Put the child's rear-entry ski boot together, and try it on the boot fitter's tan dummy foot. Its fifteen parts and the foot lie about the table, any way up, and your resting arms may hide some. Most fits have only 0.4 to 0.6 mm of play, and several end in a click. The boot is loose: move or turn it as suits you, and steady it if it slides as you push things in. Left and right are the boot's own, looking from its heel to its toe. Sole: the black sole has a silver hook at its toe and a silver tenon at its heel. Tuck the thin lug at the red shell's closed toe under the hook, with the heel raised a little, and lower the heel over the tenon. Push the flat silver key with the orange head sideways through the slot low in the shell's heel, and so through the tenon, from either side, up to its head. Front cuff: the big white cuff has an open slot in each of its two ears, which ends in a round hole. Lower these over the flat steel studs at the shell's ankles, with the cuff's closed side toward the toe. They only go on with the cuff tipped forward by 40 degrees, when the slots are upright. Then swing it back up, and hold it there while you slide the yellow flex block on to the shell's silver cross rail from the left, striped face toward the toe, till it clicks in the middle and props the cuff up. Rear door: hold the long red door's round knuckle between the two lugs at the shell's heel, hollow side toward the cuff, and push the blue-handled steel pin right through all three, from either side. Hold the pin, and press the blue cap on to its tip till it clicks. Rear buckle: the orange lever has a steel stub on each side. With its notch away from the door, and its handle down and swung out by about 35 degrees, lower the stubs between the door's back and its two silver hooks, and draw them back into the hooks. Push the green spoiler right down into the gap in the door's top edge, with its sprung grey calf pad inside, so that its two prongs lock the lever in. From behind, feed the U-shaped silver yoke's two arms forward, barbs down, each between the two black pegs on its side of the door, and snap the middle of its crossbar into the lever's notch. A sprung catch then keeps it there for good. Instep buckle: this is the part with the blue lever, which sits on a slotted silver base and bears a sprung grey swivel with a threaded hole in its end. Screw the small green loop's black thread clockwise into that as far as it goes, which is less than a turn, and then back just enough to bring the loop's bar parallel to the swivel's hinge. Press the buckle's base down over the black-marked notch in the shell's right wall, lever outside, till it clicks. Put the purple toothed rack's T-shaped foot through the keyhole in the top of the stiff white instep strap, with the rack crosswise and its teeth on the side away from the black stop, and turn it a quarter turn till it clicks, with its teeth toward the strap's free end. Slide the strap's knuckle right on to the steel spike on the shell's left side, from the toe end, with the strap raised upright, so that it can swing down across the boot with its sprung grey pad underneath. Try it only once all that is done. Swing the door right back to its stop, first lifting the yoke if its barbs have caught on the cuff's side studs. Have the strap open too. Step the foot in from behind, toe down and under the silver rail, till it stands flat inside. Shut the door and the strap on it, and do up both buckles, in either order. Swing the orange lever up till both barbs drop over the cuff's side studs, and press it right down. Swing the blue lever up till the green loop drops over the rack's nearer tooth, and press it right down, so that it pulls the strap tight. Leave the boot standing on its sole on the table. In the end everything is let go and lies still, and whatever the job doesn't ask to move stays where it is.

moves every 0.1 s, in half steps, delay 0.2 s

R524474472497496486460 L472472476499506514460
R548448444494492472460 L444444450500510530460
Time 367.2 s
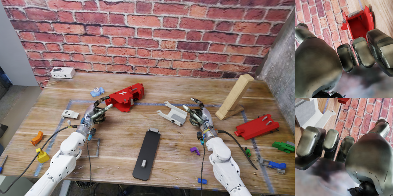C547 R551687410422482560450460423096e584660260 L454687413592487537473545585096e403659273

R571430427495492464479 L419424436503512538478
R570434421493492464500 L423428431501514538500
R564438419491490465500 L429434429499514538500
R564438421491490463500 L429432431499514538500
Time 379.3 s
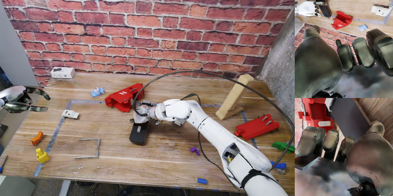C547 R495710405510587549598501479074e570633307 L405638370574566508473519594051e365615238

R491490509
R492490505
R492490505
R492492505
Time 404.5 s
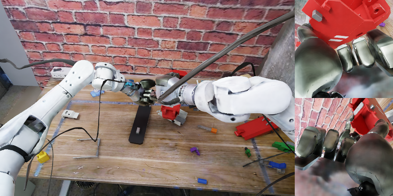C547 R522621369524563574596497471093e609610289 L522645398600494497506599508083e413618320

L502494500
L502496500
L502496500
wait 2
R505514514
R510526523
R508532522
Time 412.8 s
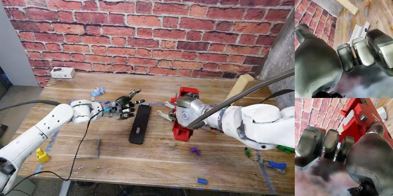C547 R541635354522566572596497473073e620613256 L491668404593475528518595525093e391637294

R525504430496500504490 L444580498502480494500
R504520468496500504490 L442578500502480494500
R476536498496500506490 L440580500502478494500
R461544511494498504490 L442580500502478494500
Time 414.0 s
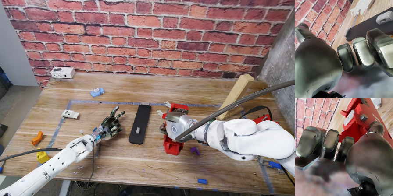C547 R526655359518572567597499475073e613628267 L469694406575460552522590538093e394651278

R443532542498496504490 L494512498
R443534540496496504490 L496510496
R441534540496496504490 L496510496
R441532540496498504490 L496508498
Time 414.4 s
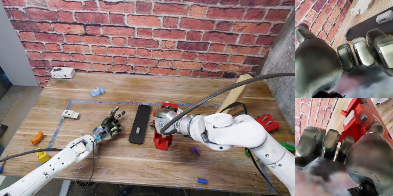C547 R517662367516574565597500476073e605635277 L468695406575460552521590538093e394651278

R441532540496498504490 L496508498
R441534540496496504490 L496508496
R443534540496496504490 L496510496
R443534540496498504490 L496508498
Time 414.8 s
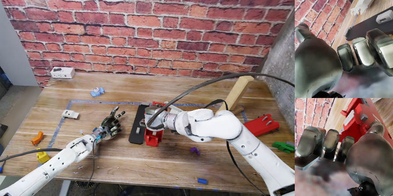C547 R509669375515575564597501476073e597639284 L468695406575460552521590538093e394651278

R443532540 L496508498
R444528536496498504490 L496508496
R460516523 L496508496
R467510520 L496508498
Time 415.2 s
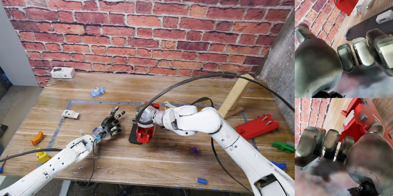C547 R499677383513577562597501477073e588641290 L468695406575460552521590538093e394651278

R472510522 L496508498
R471512520500498504490 L496508496
R473508516 L496508496
R479506514 L496508498
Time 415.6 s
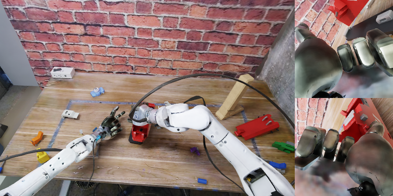C547 R495680386512578562597502478073e584642293 L468695406575460552521590538093e394651278

R483502511498498502490 L496508498
R483500509 L496508496
R485500511 L496508496
R483502509 L496508498
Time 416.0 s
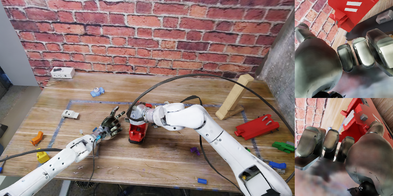C547 R492682389512578561598502478073e581642295 L468695406575460552521590538093e394651278

R485502509 L496508498
R488496505 L496508496
R492492503 L496508496
R494492502 L496508498
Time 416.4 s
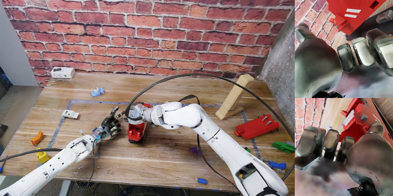C547 R491683390512579561598502478073e580641296 L468695406575460552521590538093e394651278

R494492502 L496508498
R494494502 L496508496
R494494502 L496508496
R494494502 L496508498
R494492500 L496508498
R494492500 L496508496
R496494500 L496508496
R496494500 L496508498
R496494500 L496508498
R496494500 L496508496
R496494500 L496508496
R496494500 L496508498
R498496500 L496508498
L496508496
L496508496
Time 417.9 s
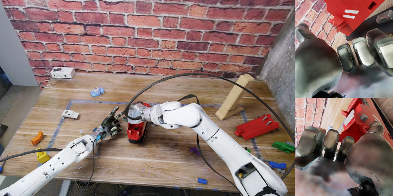C547 R490683390511578561598503479073e580642296 L468695406575460552521590538093e394651278

L496508498
R500508502508500497490 L496508498
R500516502514500497490 L496508496
R500524494510500497490 L496508496
R501530490504498496490 L496508498
R504526498504500496490 L496508498
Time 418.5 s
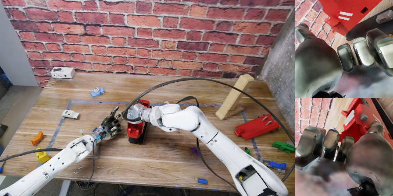C547 R490683391512574567598504479073e580643294 L468695406575460552521590538093e394651278

R504522502 L496508496
R504524500504500498490 L496508496
R504524500 L496508498
R506520498 L496508498
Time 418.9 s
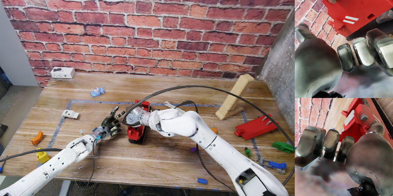C547 R489686392513571570598503479073e580644293 L468695406575460552521590538093e394651278

R504512496 L496508496
R506508500 L496508496
R506508500 L496508498
R506508500 L496508498
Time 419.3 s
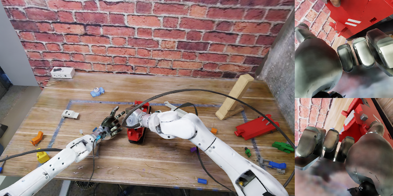C547 R490688392513571569598503479073e581645292 L468695406575460552521590538093e394651278

R506508500 L496508496
R506508500 L496508496
R504506500 L496508498
R502504500 L496508498
L496508496
L496508496
L496508498
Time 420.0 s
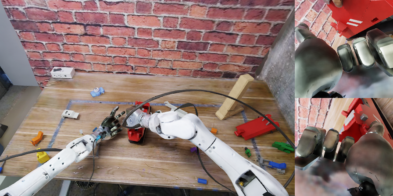C547 R490688392513571569598502479073e581645292 L468695406575460552521590538093e394651278

L496508498
R502502498502500500490 L496508496
R506504498 L496508496
R504504496 L496508498
L496508498
L496508496
R498496498 L496508496
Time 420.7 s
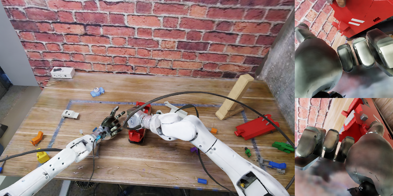C547 R491689391514570570598502479073e581645291 L468695406575460552521590538093e394651278

R498498500 L496508498
L496508498
L496508496
L496508496
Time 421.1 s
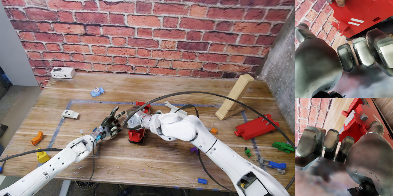C547 R491689391513570570598502479073e581645291 L468695406575460552521590538093e394651278

L496508498
L496508498
L496508496
L496508496
L496508498
L496508498
L496508496
L496508496
L496508498
L496508498
L496508496
L496508496
L496508498
L496508498
L496508496
L496508496
L496508498
L496508498
L496508496
L496508496
R501504508 L496508498
R503508514 L496508498
R505508518502500498490 L496508496
R505508518 L496508496
R500512506506500498490 L496508498
R500518496510502497490 L496508498
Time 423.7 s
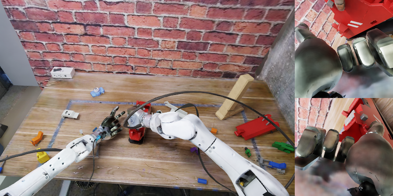C547 R491690395514569571598502479073e581645291 L468695406575460552521590538093e394651278

R497524486510500499490 L496508496
R499526484508500499490 L496508496
R501522486506500498490 L496508498
R501522486506500498490 L496508498
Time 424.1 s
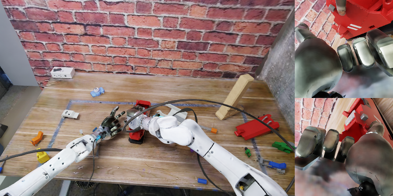C547 R491692395515564576598503479073e581647290 L468695406575460552521590538093e394651278

R501522486506500498490 L496508496
R501524486 L496508496
R501518490 L496508498
R503514492 L496508496
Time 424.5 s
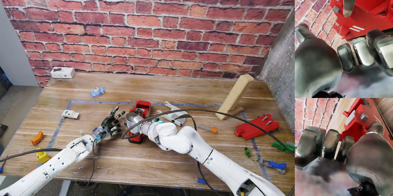C547 R490694393515560579598502479073e582648287 L468695406575460552521590538093e394651278

R503512492 L496508496
R503512492 L496508498
R503514492 L496508498
R503512492 L496508496
R503512492 L496508496
R503512492 L496508498
R503512492 L496508498
R503512492 L496508496
R504512494 L496508496
R502510496 L496508498
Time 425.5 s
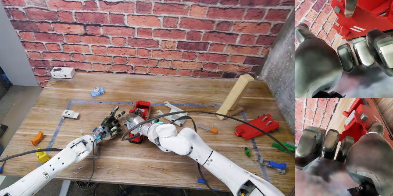C547 R491695393515560579598502479073e582649287 L468695406575460552521590538093e394651278

R502508498 L496508498
R502506498 L496508496
R502506498 L496508496
R502504498 L496508498
R502504498 L496508498
R502506498 L496508496
R502506498 L496508496
R502504498 L496508498
R502504498 L496508498
R502504498 L496508496
R502504498 L496508496
R500508500 L496508498
R498512500 L496508498
R498512500 L496508496
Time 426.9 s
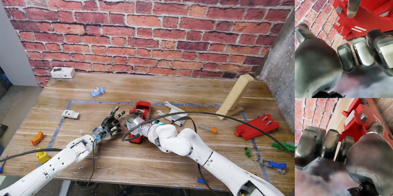C547 R491695393515560578598502479073e582649286 L468695406575460552521590538093e394651278

R500508500 L496508496
R500506500 L496508498
R500506500 L496508498
R500506500 L496508496
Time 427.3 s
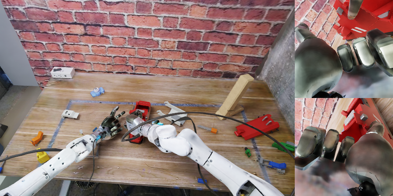C547 R490696393515560579598502479073e581649286 L468695406575460552521590538093e394651278

R500506500 L496508496
R500506500 L496508498
R500506498 L496508498
R500506498 L496508496
R500506498 L496508496
R500506498 L496508498
R500506498 L496508498
R500506498 L496508496
R500502500 L496508496
R498500500 L496508498
R498500500502500500514 L496508498
R500500500502500500512 L496508496
R500500500500500500512 L496508496
L496508498
L496508498
